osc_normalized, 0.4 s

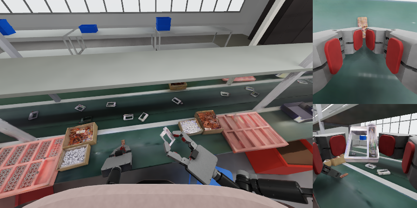R 347 -69 256, 60 78 16, 80 -60 -2, 33. L 374 239 27, 68 18 -71, 23 -97 -3, 16. Base. Camera 80 2 813, 68 -1 -73, 0 -100 1

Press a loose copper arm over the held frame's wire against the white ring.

[0.000, 0.000, 0.000, 0.000, 0.000, 0.000, 0.55, 0.019, 0.004, -0.011, -0.002, 0.001, 0.013, 0.70, 0.000, 0.000, 0.000]
